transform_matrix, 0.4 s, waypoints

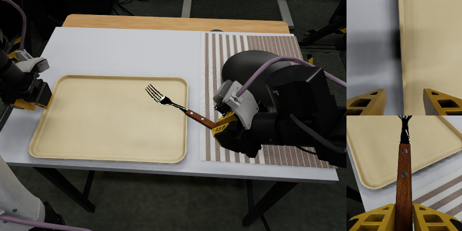R 245 22 100, 35 70 -62, 89 -45 1, 15. L 327 466 41, -2 -17 -99, 0 -99 17, 35. Camera -30 90 546, 56 5 -83, 6 -100 -2
right matrix: 0.275 0.894 0.353 0.245 0.561 -0.448 0.696 0.022 0.781 0.006 -0.625 0.100; gripper: 0.015
left matrix: 1.000 -0.002 -0.016 0.327 -0.005 -0.985 -0.172 0.466 -0.015 0.172 -0.985 0.041; gripper: 0.035

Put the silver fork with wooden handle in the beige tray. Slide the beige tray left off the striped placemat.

right matrix: 0.404 0.719 0.566 0.261 0.414 -0.695 0.587 0.087 0.816 -0.002 -0.578 0.102; gripper: 0.000
left matrix: 0.974 0.224 0.036 0.329 0.227 -0.969 -0.095 0.386 0.014 0.101 -0.995 0.137; gripper: 0.036
